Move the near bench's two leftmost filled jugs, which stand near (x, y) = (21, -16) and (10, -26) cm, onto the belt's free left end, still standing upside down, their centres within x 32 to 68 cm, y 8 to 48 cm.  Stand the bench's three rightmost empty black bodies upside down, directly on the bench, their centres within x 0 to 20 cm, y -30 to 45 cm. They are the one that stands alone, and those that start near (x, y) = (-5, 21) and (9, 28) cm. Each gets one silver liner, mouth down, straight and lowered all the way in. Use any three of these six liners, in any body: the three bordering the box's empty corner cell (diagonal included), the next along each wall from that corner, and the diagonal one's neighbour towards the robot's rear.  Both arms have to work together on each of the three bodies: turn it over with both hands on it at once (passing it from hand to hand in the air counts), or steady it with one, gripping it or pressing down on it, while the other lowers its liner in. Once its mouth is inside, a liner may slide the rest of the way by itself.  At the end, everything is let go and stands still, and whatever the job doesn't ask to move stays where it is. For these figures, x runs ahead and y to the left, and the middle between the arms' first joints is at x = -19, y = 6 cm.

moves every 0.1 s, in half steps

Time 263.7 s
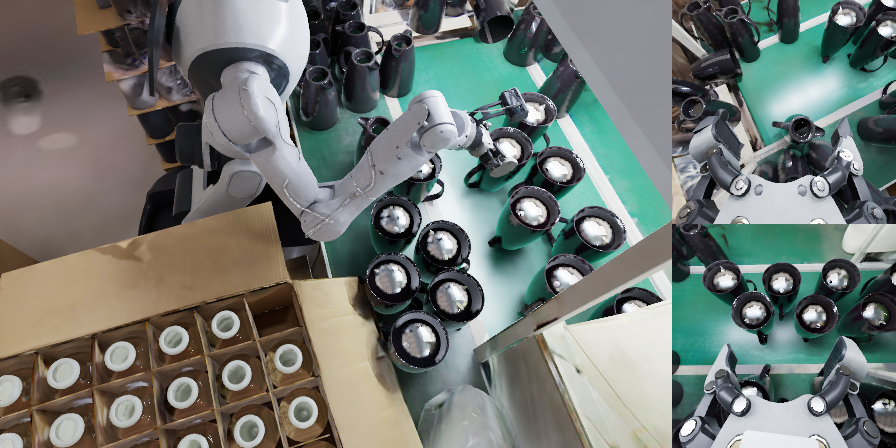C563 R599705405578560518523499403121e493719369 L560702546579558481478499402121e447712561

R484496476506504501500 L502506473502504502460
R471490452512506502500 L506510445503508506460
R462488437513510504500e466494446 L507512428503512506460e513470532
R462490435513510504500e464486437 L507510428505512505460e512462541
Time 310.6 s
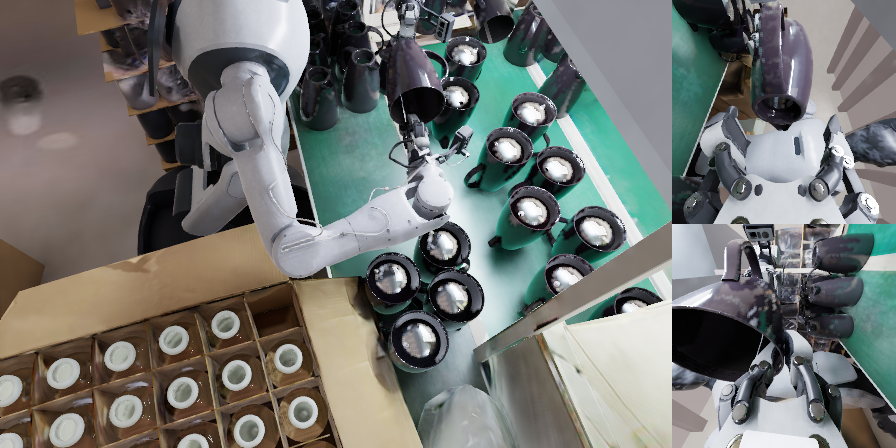C563 R546706432489502599501600498005e480701338 L544690470489499401500400501103e485672573

R506516447471490484495 L490516568515504492500
R504518457467488481495 L488524554524508486500
R502518461467486483495 L484530543532510485500
R503516463467486483495 L483530535534510485500
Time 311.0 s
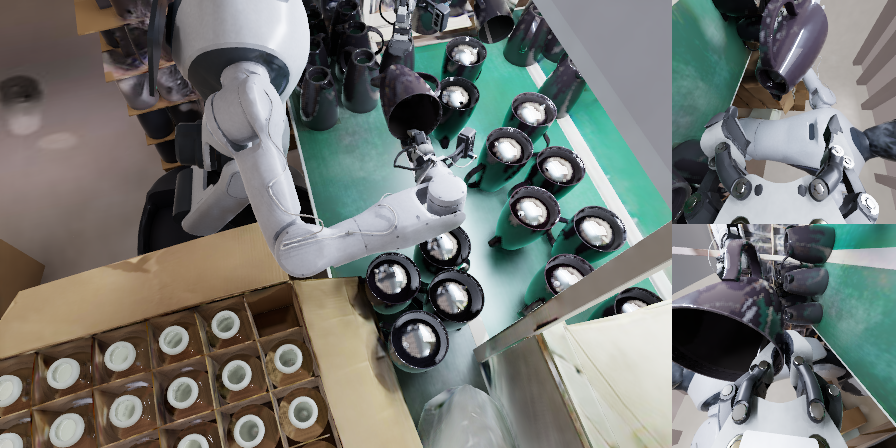C563 R546711422481529594516595474005e484694336 L540697482483519403490402482103e481667576

R505514465467486483495e520456487 L483526533532512483500
R503514465467486483495e520454487 L482526531532512483500
R503516463465486481495 L482526531532512485500
R503514465467486481495 L480526531532512485500
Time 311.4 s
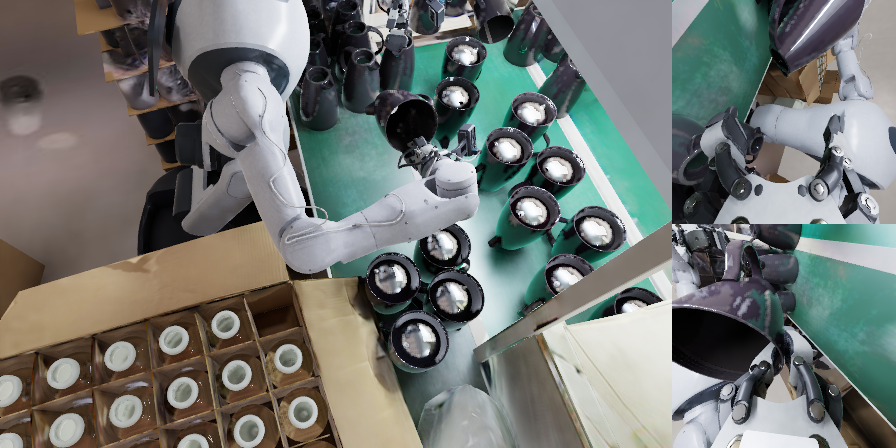C563 R546715416477550583528585457005e487688334 L537703488479541411479409464103e480663578

R500514470469486482495 L482526529532512483500
R500514470467486483495e513452490 L482526529532512483500
R499514466467484483495 L482526529532512483500
R501512464467486481495 L482526529534512485500
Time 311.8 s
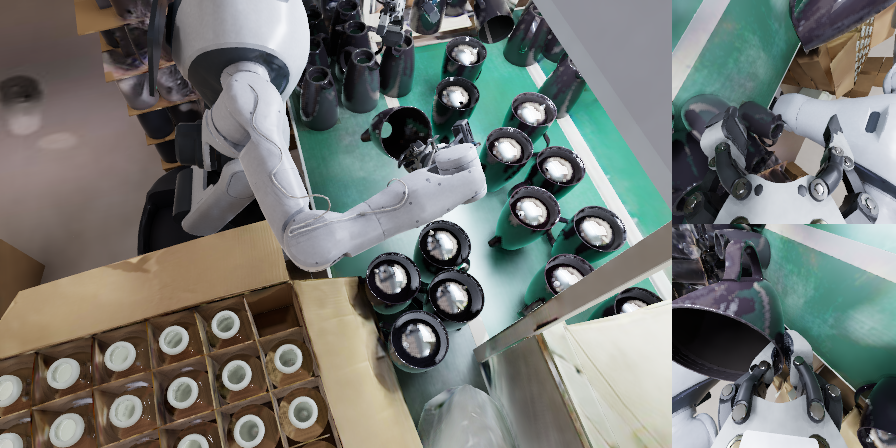C563 R546719409476573565545567441005e490679333 L533711495478565427463426444103e478659579

R501514464465486481495 L482526529534512485500
R499514466465484483495 L482524527532512483500
R501514465467484483495 L480526529532512483500
R501516465467484481495 L480526529532512485500
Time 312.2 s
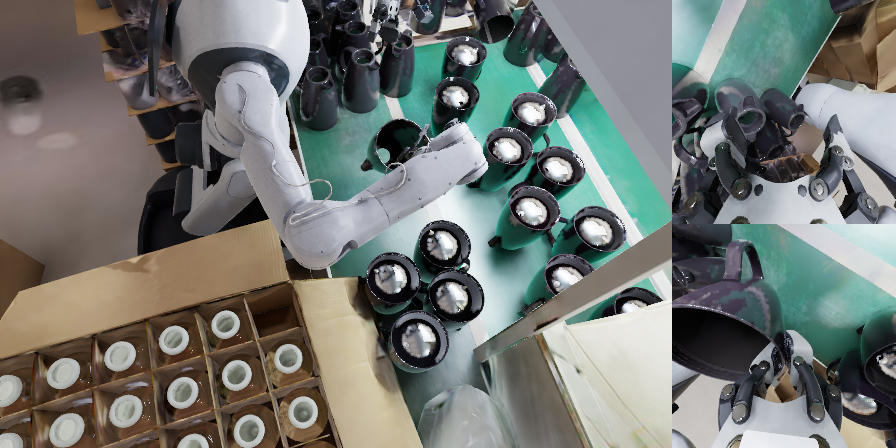C563 R546723402481588543559545433005e492671332 L529717502481583447450446432103e477657580

R499518466467484483495 L480526529532512485500
R499524466467484483495 L482526529532514483500
R501528464467486483495 L480528529532514483500
R497542466467486483495 L480532529532512485500
